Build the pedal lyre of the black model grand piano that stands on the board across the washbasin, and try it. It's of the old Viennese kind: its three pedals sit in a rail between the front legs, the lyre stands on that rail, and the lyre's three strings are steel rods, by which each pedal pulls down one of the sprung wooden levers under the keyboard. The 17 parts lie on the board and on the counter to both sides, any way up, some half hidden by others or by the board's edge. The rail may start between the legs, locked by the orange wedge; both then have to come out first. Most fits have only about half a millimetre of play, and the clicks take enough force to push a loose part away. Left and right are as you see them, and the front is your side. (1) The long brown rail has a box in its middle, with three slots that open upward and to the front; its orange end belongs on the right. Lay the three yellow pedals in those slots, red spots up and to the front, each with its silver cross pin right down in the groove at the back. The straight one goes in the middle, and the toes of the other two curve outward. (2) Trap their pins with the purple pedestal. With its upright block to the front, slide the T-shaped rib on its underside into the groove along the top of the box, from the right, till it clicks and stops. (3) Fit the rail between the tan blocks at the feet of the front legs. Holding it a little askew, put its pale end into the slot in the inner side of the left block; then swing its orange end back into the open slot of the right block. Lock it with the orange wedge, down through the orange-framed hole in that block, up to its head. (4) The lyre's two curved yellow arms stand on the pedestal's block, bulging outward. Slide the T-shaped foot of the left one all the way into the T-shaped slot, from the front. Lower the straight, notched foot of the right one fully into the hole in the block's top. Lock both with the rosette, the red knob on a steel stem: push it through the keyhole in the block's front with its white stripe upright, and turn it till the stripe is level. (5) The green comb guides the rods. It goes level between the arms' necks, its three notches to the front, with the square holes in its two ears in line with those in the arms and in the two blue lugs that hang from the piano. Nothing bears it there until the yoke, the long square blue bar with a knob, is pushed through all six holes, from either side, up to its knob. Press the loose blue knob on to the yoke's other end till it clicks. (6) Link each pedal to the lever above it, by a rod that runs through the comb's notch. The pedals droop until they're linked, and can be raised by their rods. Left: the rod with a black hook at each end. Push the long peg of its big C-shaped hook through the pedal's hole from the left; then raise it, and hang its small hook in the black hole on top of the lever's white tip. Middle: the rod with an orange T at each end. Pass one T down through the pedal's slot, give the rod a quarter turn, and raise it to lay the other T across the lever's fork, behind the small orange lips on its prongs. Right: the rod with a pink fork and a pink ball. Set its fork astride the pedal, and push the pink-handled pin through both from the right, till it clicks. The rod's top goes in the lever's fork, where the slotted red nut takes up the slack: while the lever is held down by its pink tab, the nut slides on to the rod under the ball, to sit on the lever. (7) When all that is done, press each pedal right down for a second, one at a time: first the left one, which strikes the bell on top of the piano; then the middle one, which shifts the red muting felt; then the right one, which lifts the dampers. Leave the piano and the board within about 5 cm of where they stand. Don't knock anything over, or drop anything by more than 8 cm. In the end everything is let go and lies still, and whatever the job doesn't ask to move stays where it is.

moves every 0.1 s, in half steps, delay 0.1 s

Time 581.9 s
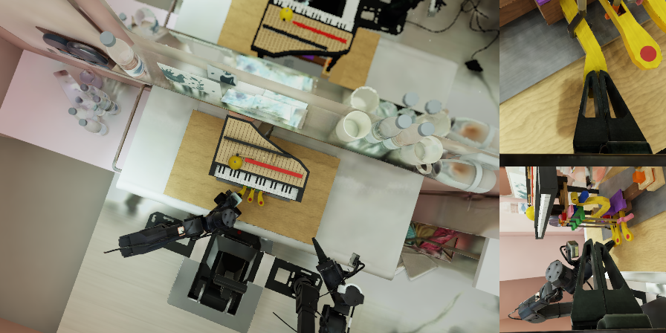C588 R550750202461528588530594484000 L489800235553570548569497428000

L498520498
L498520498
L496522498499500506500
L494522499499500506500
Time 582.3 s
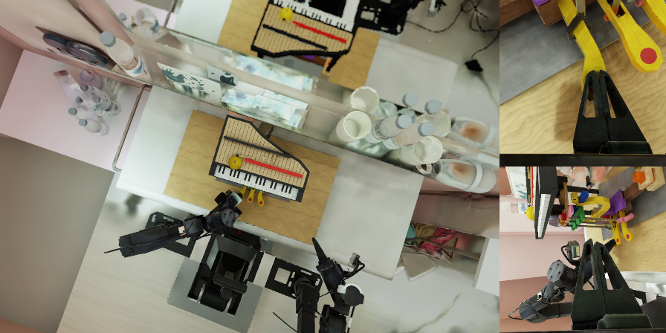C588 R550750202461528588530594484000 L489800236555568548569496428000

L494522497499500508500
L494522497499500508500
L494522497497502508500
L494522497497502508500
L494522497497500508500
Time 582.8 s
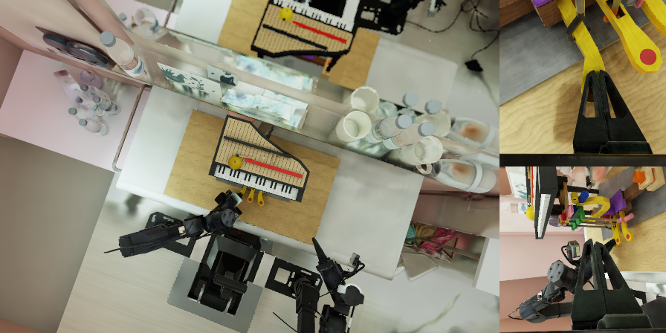C588 R550750202461528588530594484000 L490800236555568549569496428000

L494522497497500508500
L494522497499500508500
L494522497499500508500
L494522497497500508500
L494522497497502508500
L494522497497500508500
L494522497497500508500
L494522497497500508500
L494510497497500508500
L494500497497500508500
L494490497499500508500
L498478498
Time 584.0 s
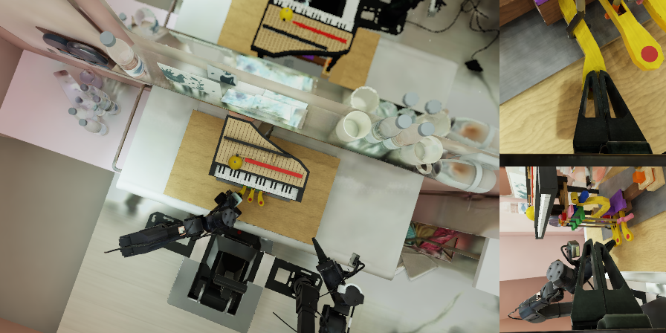C588 R550750202461528588530594484000 L488800235552571548569498427000

L500470500
L502466500
L506466497
L507466495
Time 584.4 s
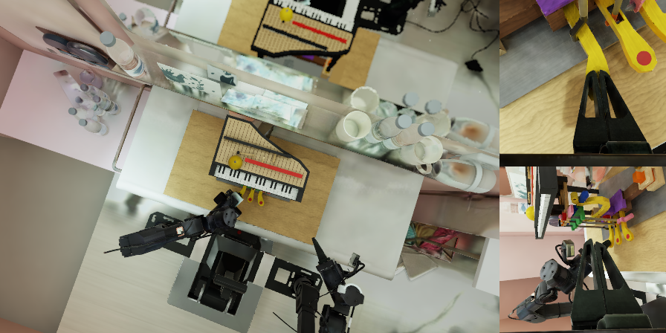C588 R550750202461528588530594484000 L489794236551571548569499428000

L523474489
L537480486
L544496483
L544508483
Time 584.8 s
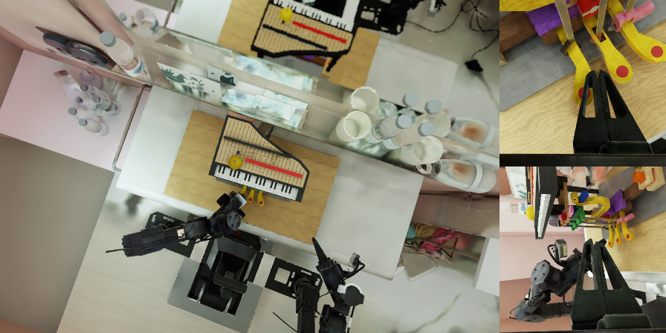C588 R550750202461528588530594484000 L493790234552571548569498428000

L531518486
L517524490
L507524495
L504528496
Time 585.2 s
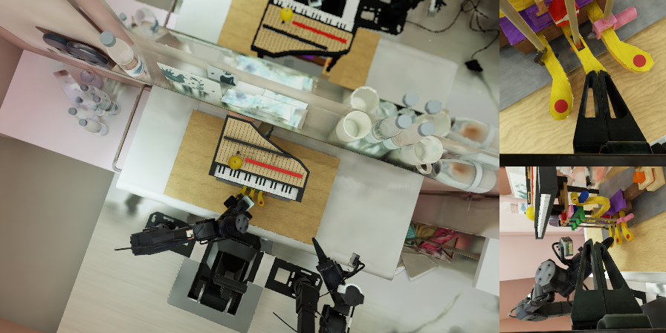C588 R550750202461528588530594484000 L498793233552571548569498428000

L502528496
L500528496
L500526496
L500526496
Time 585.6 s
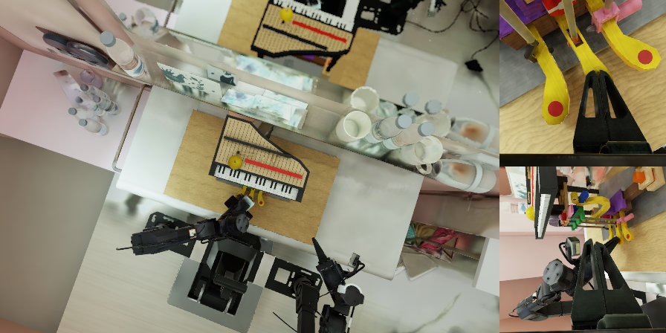C588 R550750202461528588530594484000 L498797233552570548569498428000

L500524498
L500524498
L498524498
L498520496
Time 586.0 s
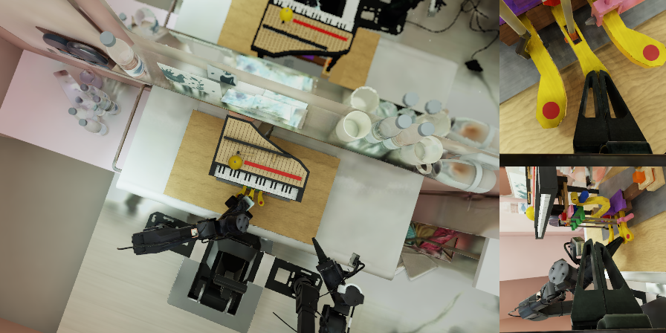C588 R550750202461528588530594484000 L499800233553569549569497428000

L496520496
L496522496
L495522495499502506500
L495522495497502506500
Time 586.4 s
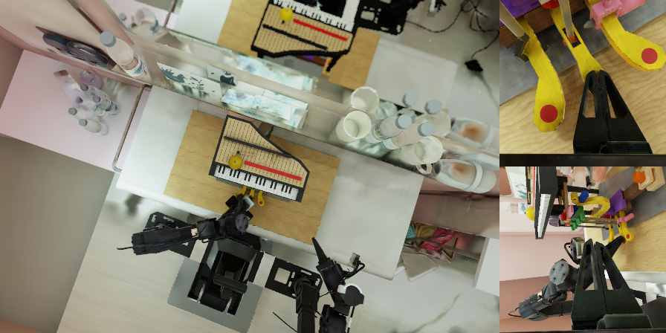C588 R550750202461528588530594484000 L499800233554568549569496428000

L493522495497502506500
L493522495497502508500
L493522495497502508500
L493522495497502508500
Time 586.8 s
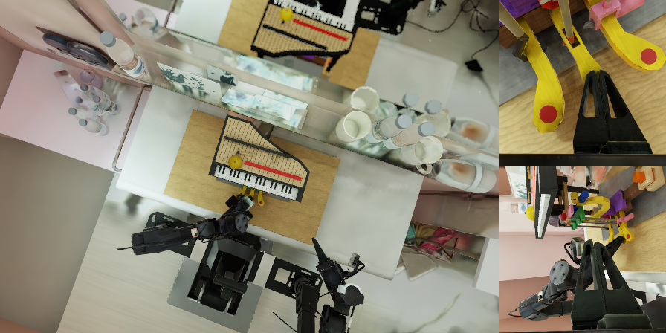C588 R550750202461528588530594484000 L500800233555568549569496428000

L493522495497502508500
L493522495497502508500
L493522495499502508500
L493522495497502508500
L493522495497500508500
L493522495497500508500
L493522495499502508500
L493522495499502508500
L493512495497500508500
L493500495497500508500
L495490495499502506500
L500480496
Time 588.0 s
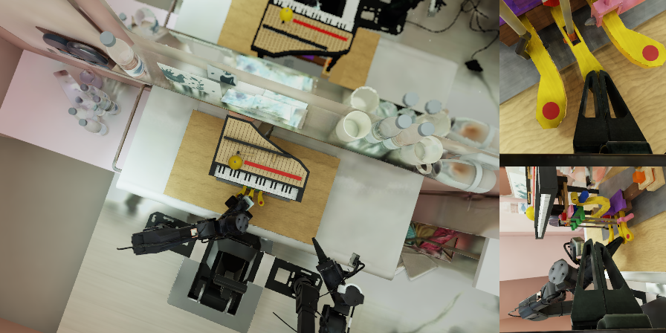C588 R550750202461528588530594484000 L499800232553570548569498428000

L500472498
L500466498
L504464496
L509466495
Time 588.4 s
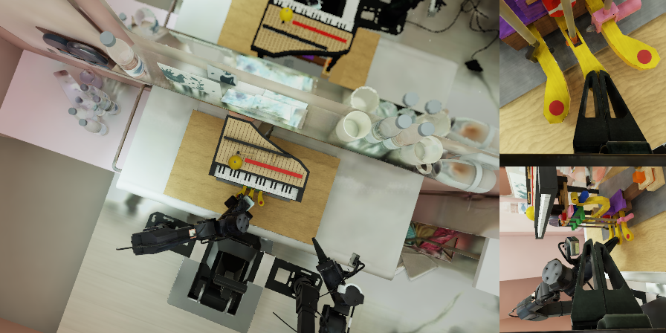C588 R550750202461528588530594484000 L498795233552571548569499427000

L525474487
L538480483
L544500481
L544508481
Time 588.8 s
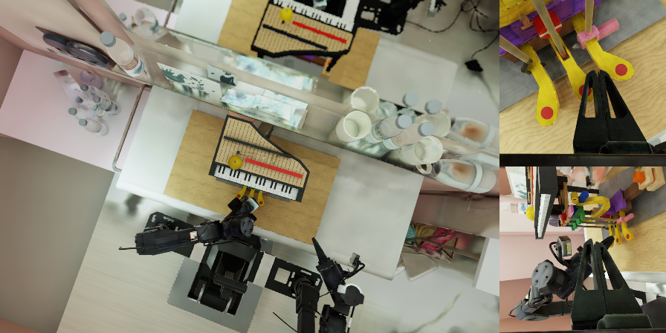C588 R550750202461528588530594484000 L503790231553570548569498427000

L530518484
L519522490
L507524495
L504526496
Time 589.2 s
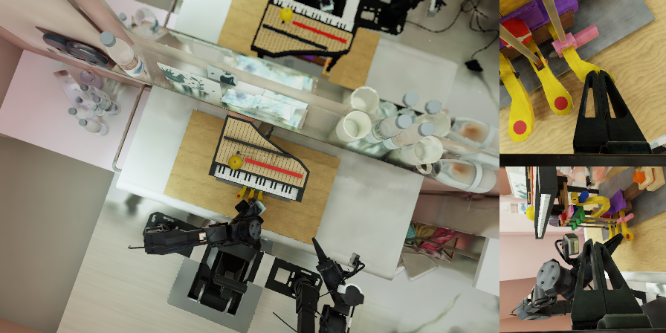C588 R550750202461528588530594484000 L508793229553570548569498427000

L502528496
L502528496
L500528496
L500526496
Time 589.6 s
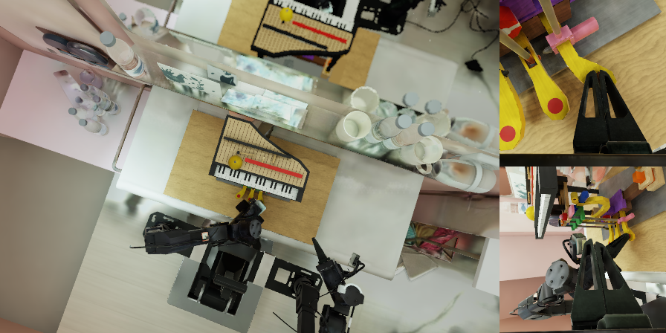C588 R550750202461528588530594484000 L509798229553570548569497427000

L500524496
L500518498
L500518498
L500520498
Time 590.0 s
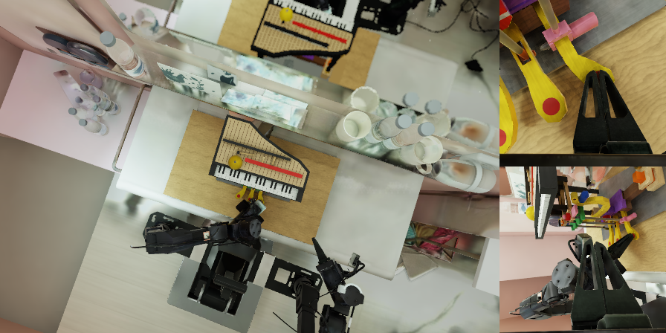C588 R550750202461528588530594484000 L509800229554570548569497427000

L498520496
L496522496499500506500
L496526496499500508500
L496524496499500508500
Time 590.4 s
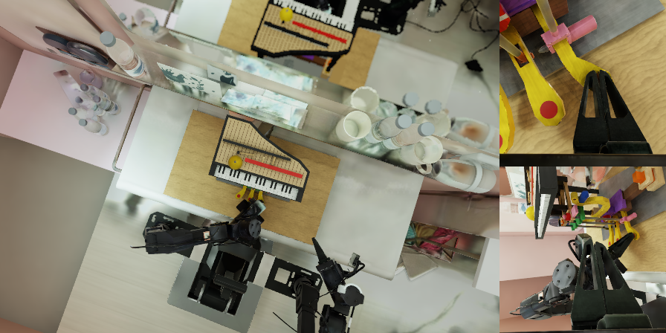C588 R550750202461528588530594484000 L510800229555568548569496428000

L495524495499500508500
L495524495499500508500
L496524496499500508500
L496524496499500506500
L494524497499500506500
L493524495497500508500
L493524495497502508500
L495524495497502508500
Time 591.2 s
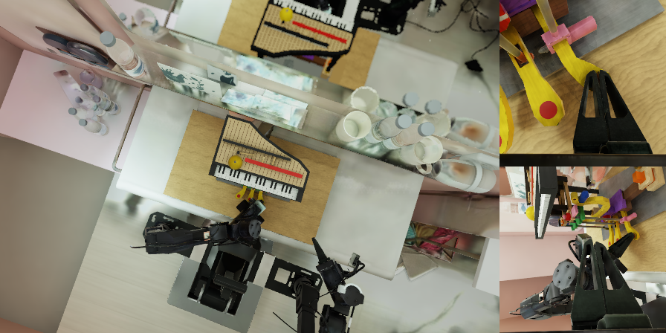C588 R550750202461528588530594484000 L510800229555568549569496428000

L493524495497502508500
L493524495497502508500
L493524495497502508500
L493524495497502508500
L495524495497500508500
R500500500500500500540 L498506498498500504500
R500500500500500500540 L500488502500500502500
R500500500500500500540 L500480502
R500500500500500500529 L502476500498500504500
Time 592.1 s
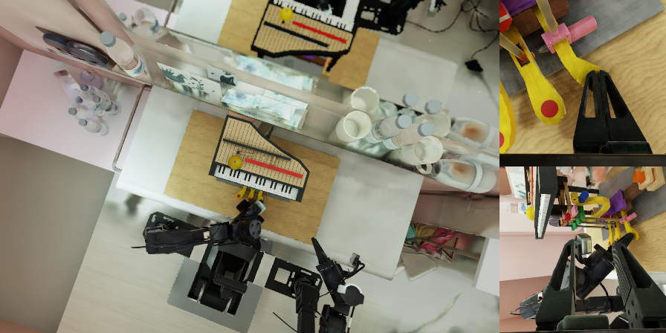C588 R550750202461528588530594484037 L509799229554569548569497428000

R500500500500500500516 L500472500
R500500500500500500506 L502468500500500504500
L496458500500502502500
L494448501500502498500
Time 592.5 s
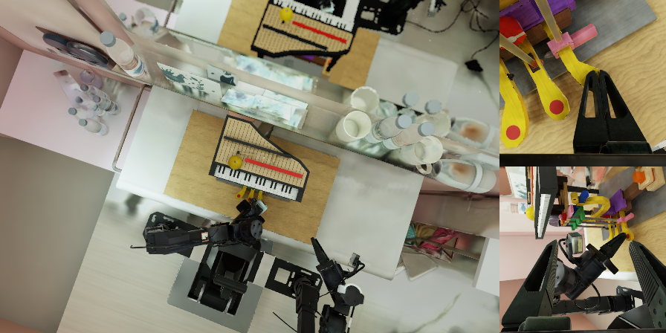C588 R550750202461528588530594484060 L509793229552570548569498427000

L482438504503506490540
L469428508506510481540
L467438508504508481540
L461446507506508481528
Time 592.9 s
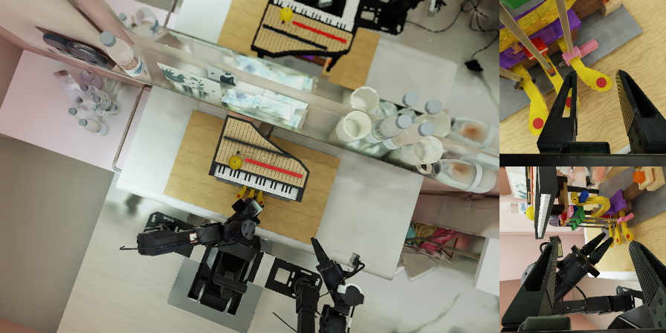C588 R550750202461528588530594484060 L506782230560565546565495424038

L456446505508510481515
L452446504508508481505
L450440502510508479500
L446444500512510479500
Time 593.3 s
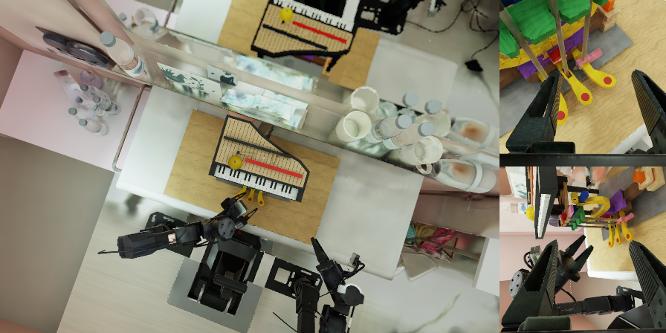C588 R550750202461528588530594484060 L498772231571555545558491419059

L450454500512508480500
L447454496514508480500
L443456493516508480500
L447460494512506482500
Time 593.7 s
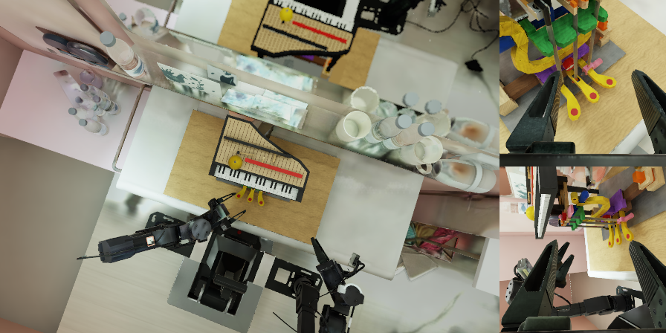C588 R550750202461528588530594484060 L487761230582538544550492414059

L453468493512506484500
L461474494513504488500
L465484494509504491500
L471480495507504491500
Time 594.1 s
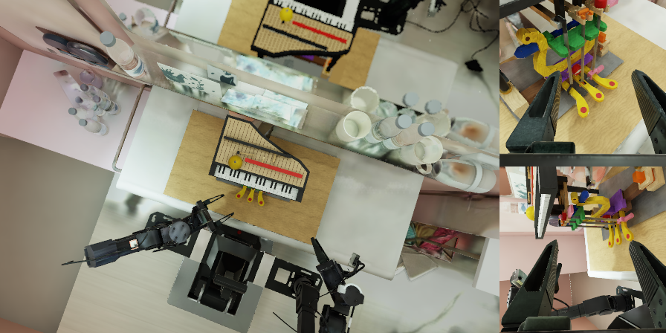C588 R550750202461528588530594484060 L480757229586528543546494412059

L475484497507502493500
L486490498505500493500
L488494497504500496500
L487494495504500498500
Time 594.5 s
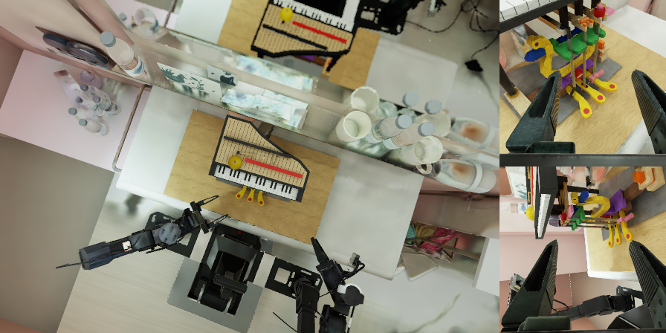C588 R550750202461528588530594484060 L476754229588522543545495411059

L485490496505502495500
L485490496505502495500
L483492496504500496500
L490494497
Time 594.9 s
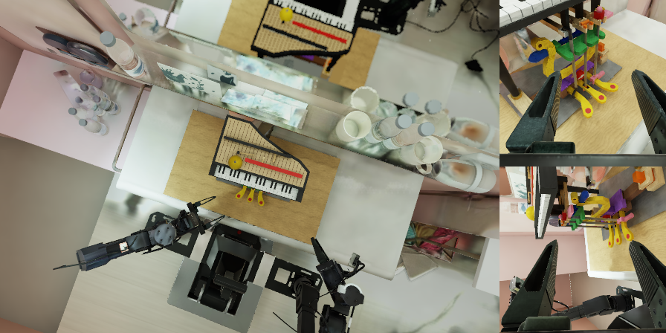C588 R550750202461528588530594484060 L474753228588519543544497410059

L494496499
hold
hold
hold
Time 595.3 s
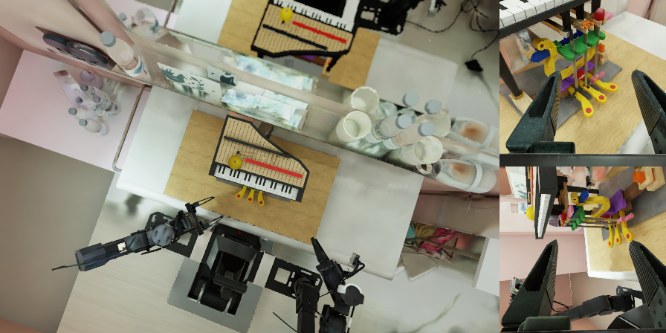C588 R550750202461528588530594484060 L473752228589518543544497410059

hold
hold
hold
hold
